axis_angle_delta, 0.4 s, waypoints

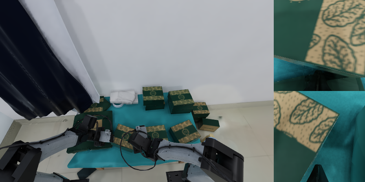R 196 -67 40, 46 27 -85, 18 -96 -21, 0. L 234 94 37, 9 -65 -76, -97 12 -22, 0. Camera -46 -63 833, 62 -2 -78, -7 -100 -3

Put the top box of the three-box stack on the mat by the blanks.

right position: 0.4 0.2 0.6; rotation: 0.97 -0.08 0.25 0.9
left position: -0.8 -0.3 1.4; rotation: -0.02 -0.29 0.96 13.5
